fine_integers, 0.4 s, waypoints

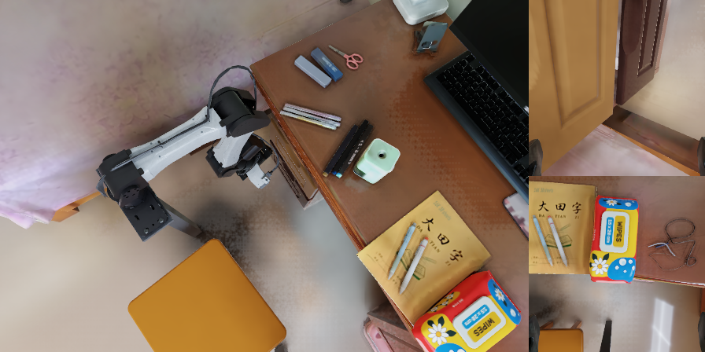R 275 -350 331, 52 0 -86, 2 -100 1, 98. L 352 294 -331, 56 -2 -83, -83 3 -56, 97. Camera 137 -5 786, 16 21 -96, 79 -61 0
27529,-35032,33120,30203,347,8391,9783,35207,29377,-33059,-18498,19255,-5892,9724

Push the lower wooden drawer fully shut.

done
